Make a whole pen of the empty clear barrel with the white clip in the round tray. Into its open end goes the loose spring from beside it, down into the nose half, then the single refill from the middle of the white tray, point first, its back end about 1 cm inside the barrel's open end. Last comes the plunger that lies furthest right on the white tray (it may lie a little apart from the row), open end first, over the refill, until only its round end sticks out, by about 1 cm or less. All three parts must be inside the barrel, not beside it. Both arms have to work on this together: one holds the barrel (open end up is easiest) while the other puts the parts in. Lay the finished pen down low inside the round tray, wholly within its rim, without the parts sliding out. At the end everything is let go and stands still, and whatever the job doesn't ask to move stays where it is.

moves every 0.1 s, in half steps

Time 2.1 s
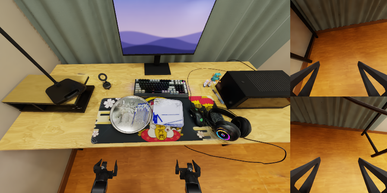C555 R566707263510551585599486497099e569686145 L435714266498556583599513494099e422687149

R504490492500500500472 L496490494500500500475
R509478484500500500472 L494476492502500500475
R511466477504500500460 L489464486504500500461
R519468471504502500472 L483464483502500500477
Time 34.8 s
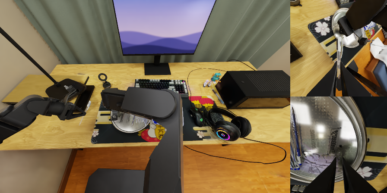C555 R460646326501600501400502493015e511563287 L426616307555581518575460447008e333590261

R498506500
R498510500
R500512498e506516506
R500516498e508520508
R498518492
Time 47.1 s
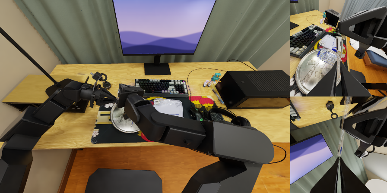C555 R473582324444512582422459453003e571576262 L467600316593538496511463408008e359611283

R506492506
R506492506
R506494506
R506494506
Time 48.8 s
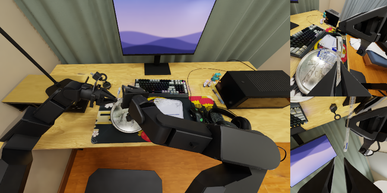C555 R479582322449515584421454460023e574576259 L467600316593538496511463408008e359611283

R524484451494506502500
R534490446480516505500
R518478455492506504500
R525476469494508504500
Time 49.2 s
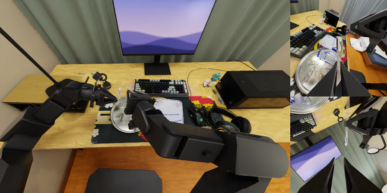C555 R485583315456524586419448473023e577577255 L467600316593538496511463408008e359611284

R543498474480520505500
R549490478480522507500
R552490488480522509500
R562500499476526511500
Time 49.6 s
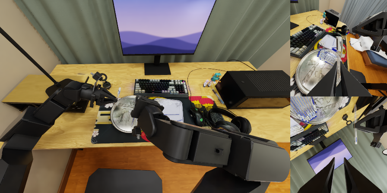C555 R495586310468539586419442496023e579577253 L467600316593538496511463408008e359611284

R564500505476528511500e520464453
R566506509476528509500e518454449
R575510513476530505500
R567526515472528507500
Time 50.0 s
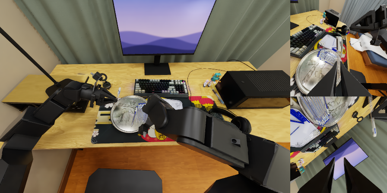C555 R507590311481553582424439522023e582572245 L467600316593538496511463408008e359611284

R563526517474528507500
R563528517472528507500
R565528517472528507500e505474474
R563530519472528509500e501474480
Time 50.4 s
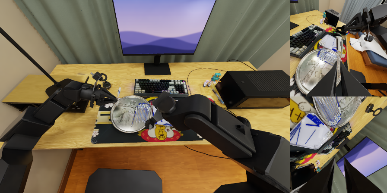C555 R518597314492569572433443547023e583569242 L467600316593538496511463408008e359611284

R563532517472528509500
R559540519472528507500
R555540518474528507500
R553540516474528507500
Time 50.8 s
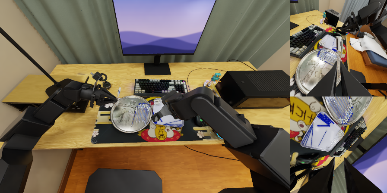C555 R529607316500582558447451569023e583567242 L467600316593538496511463408008e359611284

R551540516472528507500
R547542518472528507500
R543540518474528507500
R533542515474526507500e477474521
